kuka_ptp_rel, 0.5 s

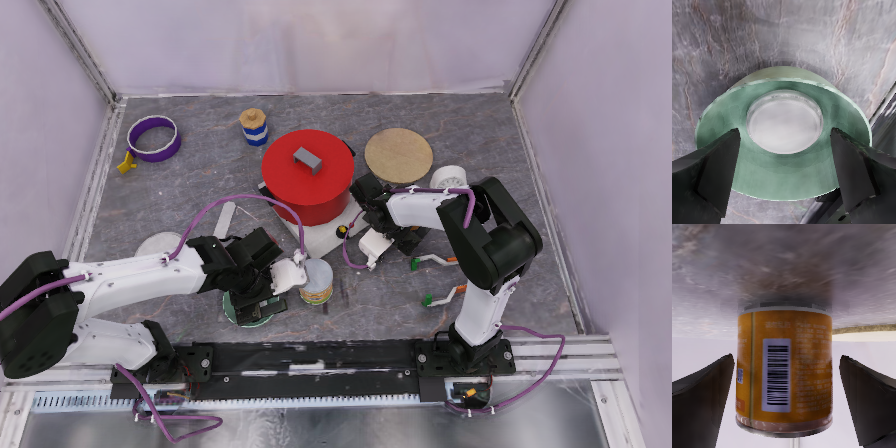R joints 31 105 52 -29 34 -106, 343 -239 42, 40 -40 -82, 71 70 0, 87. L joints -54 77 39 -38 4 20, 124 129 38, 7 -25 -97, -97 -26 0, 75. Camera -150 -31 903, 47 -2 -88, -2 -100 1

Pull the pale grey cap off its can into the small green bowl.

R: PTP_REL {A1 2.77, A2 -7.11, A3 5.30, A4 -14.88, A5 -0.78, A6 4.24}
R: GRIP(87.1)
L: PTP_REL {A1 -0.95, A2 -0.26, A3 14.82, A4 -15.78, A5 -2.87, A6 -12.84}
L: GRIP(76.0)
